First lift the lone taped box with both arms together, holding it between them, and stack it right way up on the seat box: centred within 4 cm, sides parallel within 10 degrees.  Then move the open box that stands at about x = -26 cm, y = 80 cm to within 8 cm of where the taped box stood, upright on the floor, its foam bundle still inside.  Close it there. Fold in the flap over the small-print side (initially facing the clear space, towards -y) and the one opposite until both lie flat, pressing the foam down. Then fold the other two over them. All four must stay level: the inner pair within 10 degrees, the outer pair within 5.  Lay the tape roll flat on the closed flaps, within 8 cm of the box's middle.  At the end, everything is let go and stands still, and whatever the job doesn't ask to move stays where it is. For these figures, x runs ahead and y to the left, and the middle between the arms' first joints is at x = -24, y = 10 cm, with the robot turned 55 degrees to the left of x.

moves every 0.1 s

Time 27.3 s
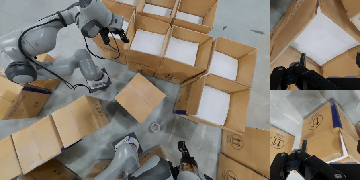C579 R576660190543588522453501588088e434616135 L482663378542588521457499590088e352616302

R499502502500498500500 L500501497500501500500
R498503504499496500500 L499501493499503501500
R495507509498492500500 L498502483499506502500
R493510512498488501500 L497502477498509503500
R491514515497484501500 L496503470498511503500
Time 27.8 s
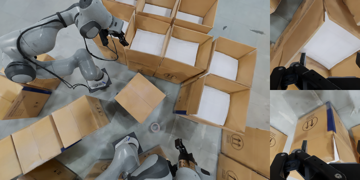C579 R573663194540589525441504581088e436616132 L481664370540590515466499594088e349619305

R491515517497482501500 L495505468497513504500
R491516518496483501500 L495506466497513504500
R491516518496483501500 L495506467497513504500
R491515518497482500500 L496507467497514504500
R491515518497482501500 L495508467497514504500
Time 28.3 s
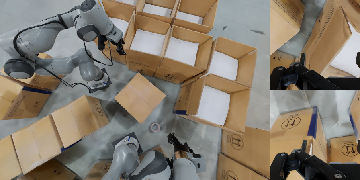C579 R567671204529591530418508556088e444614124 L478668353535594501491503600088e343622312

R491516517497482501500 L495510468497513504500
R491516517496482501500 L495511468498513504500
R491515517496482500500 L496513469498514504493
R491515518496482500500 L496514469497514505493
R492516518497482501500 L496516471497514505490
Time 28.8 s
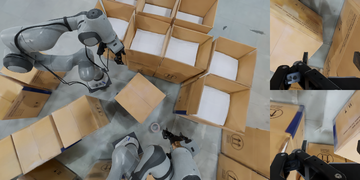C579 R562680213518593531404510524088e454610120 L476675336525596488517507598081e341623322

R492516518497482501500 L497517472497514505500
R492514517496483501500 L497519473497513504490
R491514518496483501500 L497520473497513504494
R491515518496482501500 L498521474497513504489
R492515518497482501500 L498522475497513504494
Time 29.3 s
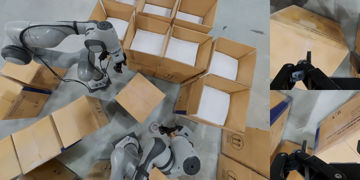C579 R556688222506596528401509490088e467604121 L474685322513597479540514591067e345618332

R491515518496482501500 L499523476497513504489
R492515517496482501500 L498524477497513504494
R492515518496482501500 L498525478497513504488
R492515518497483500500 L499525478497513504493
R491515518497483501500 L499525478497513504487
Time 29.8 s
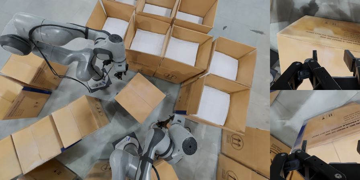C579 R551696230497598521410506457088e480598127 L472698310499596473560522577051e355610340

R492513516497484501500 L499523480498511504493
R496508511498490501500 L500514487498507502494
R496507510498490500500 L501504495
R494509510498488500500
R494510512497489501500
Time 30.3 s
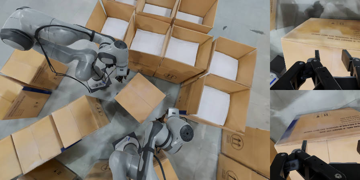C579 R547702236492599515422503438088e488594134 L472703306494596471565526571044e362605343

R498506508498494501500
R498503506499496501500
R497503504500494501500
R496505506499494501500
R498505506499495500500
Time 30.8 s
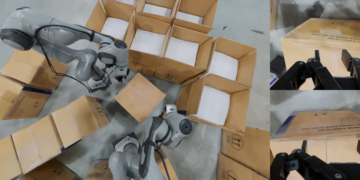C579 R546704239490599512428501430088e491593139 L471703306494596471565526571044e362605342

R497504507499495500500 Le500499494
R497504506499495500500 Le500498494
R498504505499496501500
R500502503
hold
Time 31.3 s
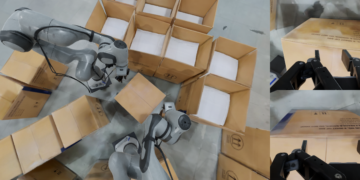C579 R545706241489599510433500426088e493592143 L471703306494596471566526571044e362604341

hold
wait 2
R499503500 L501503500
R499506500 L501507500
R499516501 L501515499
R499523502 L501521498
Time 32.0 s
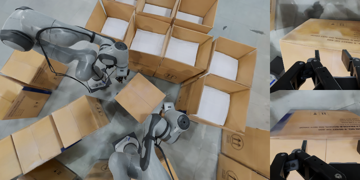C579 R544710241488599510433499426088e494591145 L471707306494596471565526571044e365603341

R499530502 L502528497
R498532503 L503532497500499500500
R498533503 L502534497
R498534503 L502533497
R499533502 L502532497
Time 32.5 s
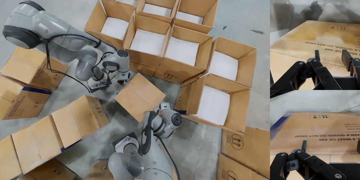C579 R543726241488599509433499426088e498590157 L472723304493595471564526572044e378596339

R499532502500499499500 L503532497
R499526503 L503526498
R498520503 L503518499e524493478
R497511504 L505509497
R495506505 L507506495
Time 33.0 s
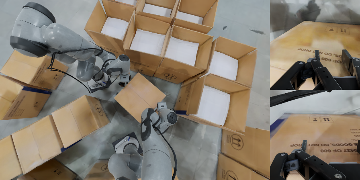C579 R542737243489599509434500425088e500591169 L473734303494596471564526572044e392591327

R493502507 L508501493
R494501506 L508499494
R493500507501499500500 L510496493500500498500
R491499509 L512494492
R489498511 L515492490500500497500
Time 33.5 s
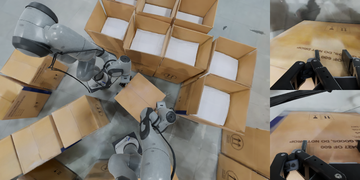C579 R540737244489599509434500425088e500591170 L474734302493596471565526572044e395590327

R487496512501499500500 L517490489499500496500
R486495514 L519488488499500496500
R485493516502498501500 L521486487498500495500
R486491516502498501500 L521484486498500495500
R486488516503498501500 L521482487498500495500
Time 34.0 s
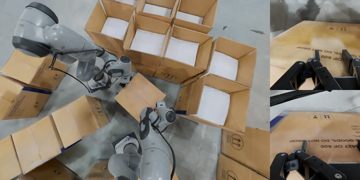C579 R540737244489599509434500425088e500591170 L474734302493596472565526571044e394590327

R486484516503499501500 L521477487498499495500
R484481515 L521474487498499496500e483503495
R483478515 L519471488498500496500e479504494
R483477515 L519469488498500496500
R484473515 L519465488498499495500
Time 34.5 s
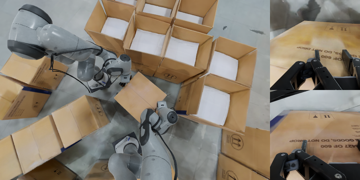C579 R541731245489599510434501425088e499590164 L475728302493596472565525572044e387592325

R484470515 L519462488498499495500
R484478514 L519470488498499495500
R483488514 L519480488498500496500
R483495514 L519487488498500496500
R484494515 L519486489498500495500
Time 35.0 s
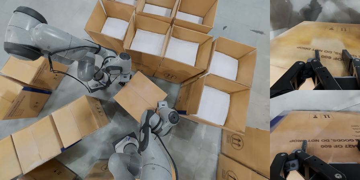C579 R541726244489599510434500425088e498590159 L474724302493596472565526572044e382593325

R485492516 L520485489498499495500
R484492515 L520484489497499495500
R484493515 L519484488497499495500
R484493515 L519484488497499495500
R484492515 L519485488498499495500
R484492515 L519485488498499495500
R484490513 L517482488498500495500
R483487511502500501500 L515480487498500496500
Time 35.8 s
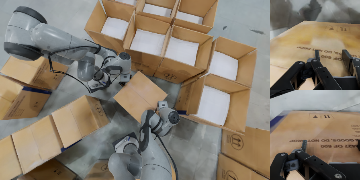C579 R541726244489599510434500425088e497590157 L474723302493596472565526572044e380594325

R479478508 L512471487498501496500
R476472507502501500500 L510465487498501496500
R472462505502502500500 L507454487497502495500
R470457503502503500500 L505449486497502495500
R467451501502503501500 L502443485497503496500
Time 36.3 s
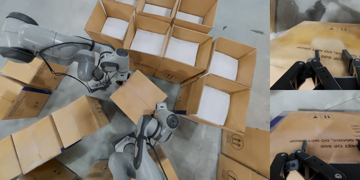C579 R534712240490599510431500428088e491593140 L470710301492596472568526569044e366601325

R466448500503504501500 L501440485497503496500
R465447500503504501500 L500440485497503496500
R465447500503504501500 L499441484497503495500
R466447501503503501500 L498442483497503496500
R465447501504503502500 L498442484497503496500
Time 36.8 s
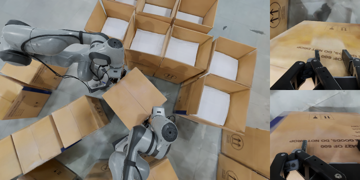C579 R523688233491599511425501433088e480603118 L464686299490596473573525563044e352611326

R465446501504504502500 L498442484497503496500
R465447501504504501500 L498444483497503496500
R465446501503503501500 L497445482496503496500
R465447502504503502500 L496445483496503497500
R465447502504503502500 L496444482496503497500
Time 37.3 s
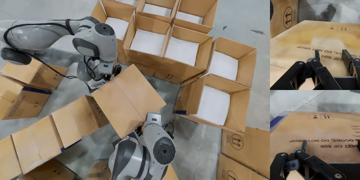C579 R511664227492599512421501439088e475612107 L457662296488596474578525558044e349614329

R464447502504504502500 L495445482497504497500
R465455502504503502500 L495454481497503497500
R466463502504503502500 L495462481497502497500
R466473502504502502500 L493471479497502497500
R464475501504502501500 L490474478496502497500
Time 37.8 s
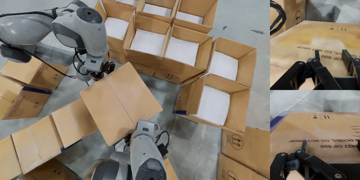C579 R499648220493599512417500444088e472617103 L450646293486596475581525552044e349614332

R462479500504502501500 L486478476496501496500
R461482500504502501500 L485481476496501496500
R461487500504502502500 L484486475496501497500
R461489499505502502500 L484488474496501497500
R461491500505501502500 L483491474496500497500
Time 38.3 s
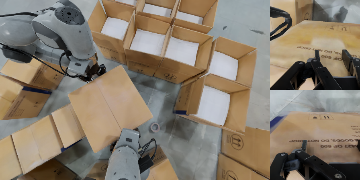C579 R483644213493599512415500448087e470624098 L437642287485596475583525549044e344620334

R461493500505501501500 L482492474496500497500
R460494501504501502500 L481493476496500497500
R461493502504501502500 L482493476496500497500
R461493503505501502500 L480492476496500497500
R460493503505501501500 L479493476496500497500
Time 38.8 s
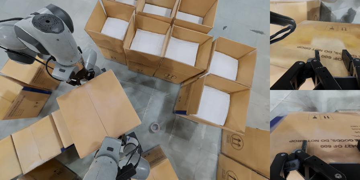C579 R467644206493599512414500450088e468631093 L423642282484596476584526547044e338629337

R460493503505501501500 L479493477496499497500
R461493504505501502500 L479494477496499497500
R461493505504500502500 L478494477495498497500
R461493506504500502500 L477494478496498497500
R460493507504500502500 L476494478496498497500
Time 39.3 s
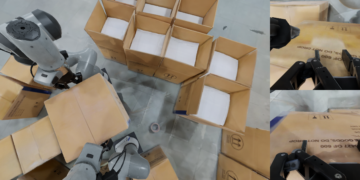C579 R452645201493599512413500450088e468635091 L408642277484596476584526547044e333638339

R460493507505501502500 L478494478496499497500
R460493506505501502500 L478493478496499497500
R460493506505500502500 L478493478496498497500
R460493507504500502500 L477493478495498497500
R461493507504500502500 L478494478495498497500e498512510
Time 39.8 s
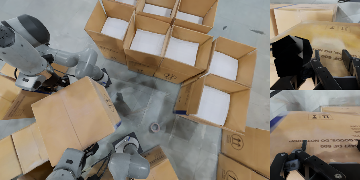C579 R434645196492599512413500450087e466638090 L390643272484596475584526547044e330649342

R460493507504501502500 L478494478496498498500e500509513
R460493508504500502500 L477494477496498498500
R460493508504500502500 L478493477496498498500
R461493508504500501500 L479495476496497497500e499509503
R461492507504501502500 L479494476496498497500e501505507
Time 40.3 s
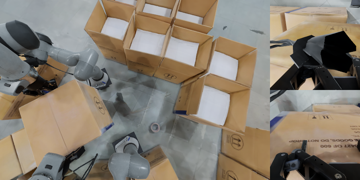C579 R417646192493599512413500450087e464638091 L373643268484596476584526547044e330654349

R460492508504501502500 L479493476495498498500
R460492510504501503500 L478493477495498499500
R461493510504500502500 L478495476496497498500e502502507
R461493509504500502500 L479495475496497498500e504498509
R460493509504501503500 L479493476495498498500
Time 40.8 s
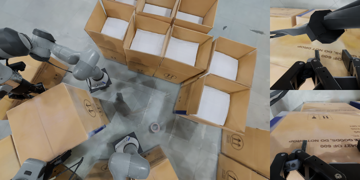C579 R400646187492599512413499450087e461637093 L356644263484596476584526547044e332656356

R462493511504501503500 L481493478495498499500
R466494511504501502500 L484494477496497498500e504493505
R473497512504501502500 L490499477496497498500e506493509
R476500514504501502500 L494501479495498499500
R485504517505500502500 L502504483495498499500
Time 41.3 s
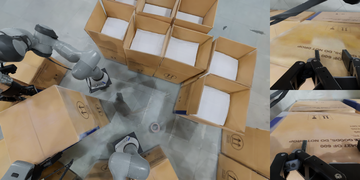C579 R389649185492599511413499451087e458637094 L345646261483596476584527547044e336655364

R490506517505500502500 L508508482496498498500e506498510
R493506516505500503500 L511508481495497498500e509494514
R492504518505501503500 L511505484495498499500
R492501520505501503500 L511501486495498498500
R493500517504501502500 L512500485496497498500e506491506
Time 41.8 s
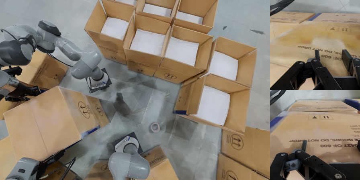C579 R389655185493599512413500451087e458639093 L345652261483596476584527547044e340655371

R494499515504500502500 L511500483496497497500e509488508
R493498516504501502500 L511499485496498498500
R494498516504501502500 L509497489497499498500
R495499513503500502500 L508498490497498498500e507490505
R494498513503500502500 L508497489497498498500e506491504
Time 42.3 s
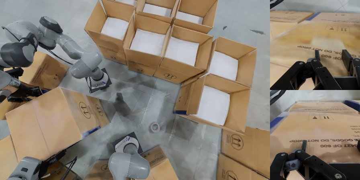C579 R389656184493599511413500451087e459640092 L345654261484596476584526548044e344652375

R494497513503500502500 L507496489497499498500
R494496513503501501500 L507496488497499499500
R494496513503501501500 L507496488497498498500
R494496513503501501500 L507496488497498498500
R494496513503500501500 L507496488497498498500
R494496513503500502500 L507496488497499499500
R494496513503500502500 L507496488497499499500
R494496513503501502500 L507496488497499499500
R495496510503501501500 L506496491497499499500
R497496507503500501500 L504495494497499499500
R499496503 L502495497497499499500e509494508
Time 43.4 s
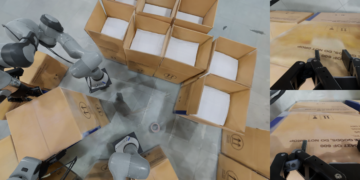C579 R389656184493599512413500450087e459640092 L345654261484596476584526548044e347650378

R500496500 L500495501e514492512
R502498497501500501500 L498497504499500499500
R505500494 L497499507
R511492497 L503491508
R514481501 L509480508e513485505
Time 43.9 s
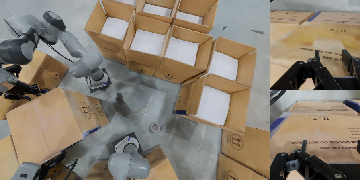C579 R391654182492599513414500450087e461641091 L344651263485595474584526547044e351648382

R521467505 L518465514e518475506
R526459508 L522459518
R528465510 L526465517501499499500
R526476511 L526477513502498497500
R526487515 L529488508502497497500
